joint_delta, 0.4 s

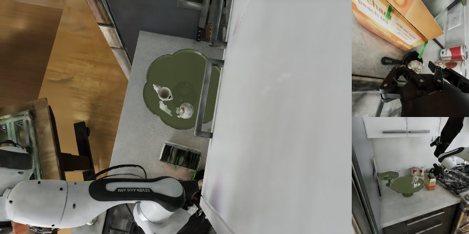R joints -29 40 4 -83 46 135 35, 759 -253 46, 52 35 -78, 85 -13 51, 70. Camera 669 -170 1071, 5 18 -98, 97 -25 0

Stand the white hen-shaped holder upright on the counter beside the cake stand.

R487409489423495478481501
